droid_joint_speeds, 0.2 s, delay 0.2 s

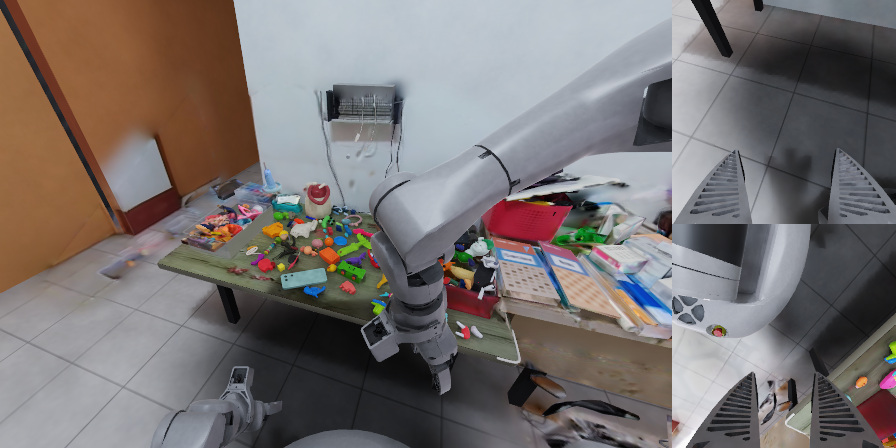R joints 62 -24 -120 -133 72 -78 17, 337 -158 142, 9 -28 -96, 95 31 0, 75. L joints 71 2 -2 -107 -1 57 -2, 403 249 -169, 48 0 -88, 0 -100 0, 119. Base. Camera 40 24 670, 84 0 -54, 0 -100 0

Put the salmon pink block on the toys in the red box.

[0.00, 0.00, 0.00, 0.00, 0.00, 0.00, 0.00, 0.38, 0.00, 0.00, 0.00, 0.00, 0.00, 0.00, 0.00, 0.01, 0.047, -0.017, 0.06]
